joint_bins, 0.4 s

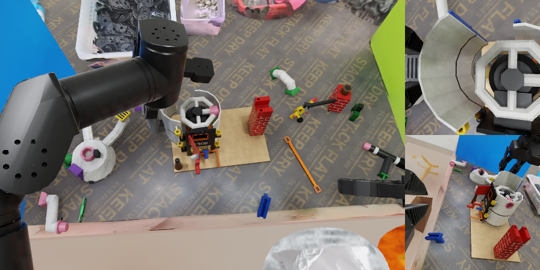R joints -91 -102 72 -112 -142 77 3, 308 -281 289, 23 77 -59, 28 -64 -72, 12. L joints -121 7 -129 -74 46 57 -70, 544 139 182, -2 24 -97, -99 -13 -1, 36. Camera 146 3 873, 42 0 -91, 0 -100 0

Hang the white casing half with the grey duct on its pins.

128 128 128 128 128 128 128 33 134 127 134 131 116 131 121 0
